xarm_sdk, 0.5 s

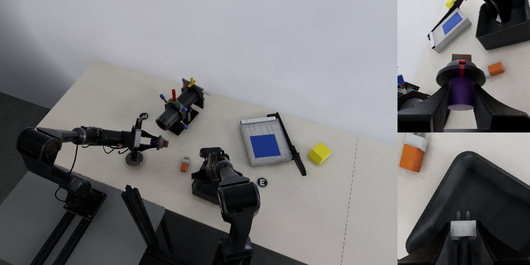R 242 -124 69, 13 22 -97, 49 -86 -13, 28. L 269 120 166, 49 -74 -47, -78 -12 -62, 28. Camera -275 -278 1154, 54 21 -82, 36 -93 0
right.set_servo_cartesian([242.1, -123.7, 68.9, -172.2, -12.7, 28.1])
right.set_gripper_position(234)
left.set_servo_cartesian([269.2, 119.9, 166.0, -127.2, -39.0, -120.9])
left.set_gripper_position(236)

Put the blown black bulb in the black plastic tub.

right.set_servo_cartesian([241.6, -123.1, 33.9, -172.1, -12.5, 28.6])
right.set_gripper_position(0)
left.set_servo_cartesian([269.2, 119.9, 166.0, -127.1, -39.1, -121.0])
left.set_gripper_position(0)
